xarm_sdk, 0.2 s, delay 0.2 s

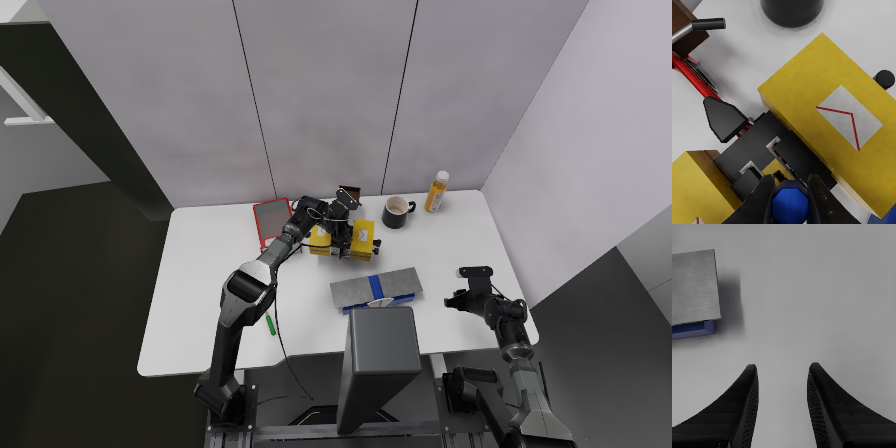R 213 -325 178, 52 2 -85, 3 -100 0, 28. L 442 -13 173, 27 -37 -89, -82 -58 -1, 17. Camera -127 34 1072, 55 -3 -84, -5 -100 0
right.set_servo_cartesian([212.8, -325.5, 178.1, -179.8, -31.7, 1.4])
right.set_gripper_position(237)
left.set_servo_cartesian([442.4, -12.5, 172.8, -179.3, -27.2, -54.9])
left.set_gripper_position(150)

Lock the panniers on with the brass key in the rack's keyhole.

right.set_gripper_position(240)
left.set_servo_cartesian([449.0, -11.5, 169.8, -180.1, -27.3, -56.1])
left.set_gripper_position(0)
